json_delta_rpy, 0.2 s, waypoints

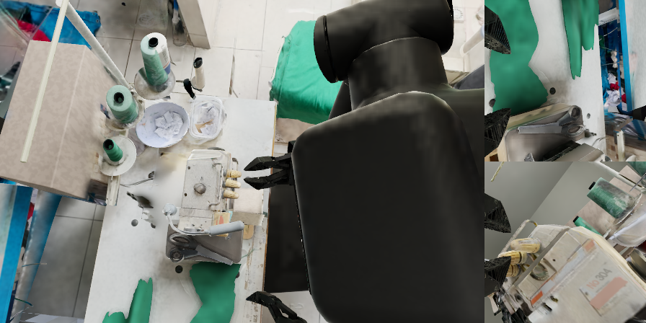R 165 -147 194, 97 12 20, 7 70 -71, 32. L 195 202 212, 68 -19 -71, -26 -97 0, 70. Camera 188 -2 1012, -1 -22 -98, -100 6 0

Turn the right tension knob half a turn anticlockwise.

{"right": {"position": {"x": 19.7, "y": -5.2, "z": -2.0}, "rotation": {"roll": 0.5, "pitch": -0.2, "yaw": -0.4}, "grip": 0.08}, "left": {"position": {"x": -0.7, "y": -0.4, "z": 0.3}, "rotation": {"roll": 0.0, "pitch": 0.1, "yaw": 0.1}}}
